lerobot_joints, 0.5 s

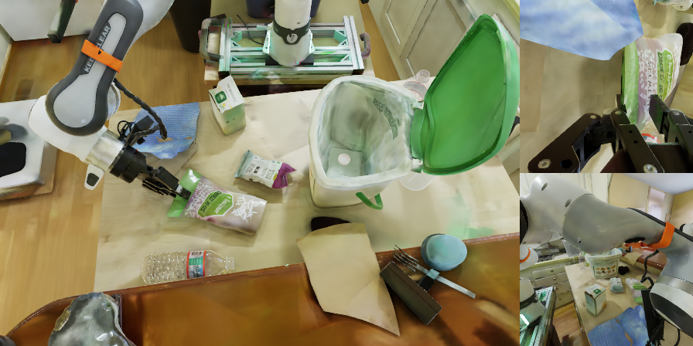R joints -45 48 3 -78 48 96 -41, 605 -291 47, 30 77 -57, 21 53 82, 31. Camera 923 -102 779, -46 0 -89, 1 100 -1
{"j1.pos": -44.9, "j2.pos": 48.4, "j3.pos": 2.7, "j4.pos": -77.9, "j5.pos": 48.4, "j6.pos": 96.2, "j7.pos": -41.0, "grip.pos": 35}

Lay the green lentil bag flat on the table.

{"j1.pos": -44.7, "j2.pos": 48.4, "j3.pos": 2.3, "j4.pos": -77.6, "j5.pos": 48.5, "j6.pos": 96.2, "j7.pos": -41.0, "grip.pos": 35}
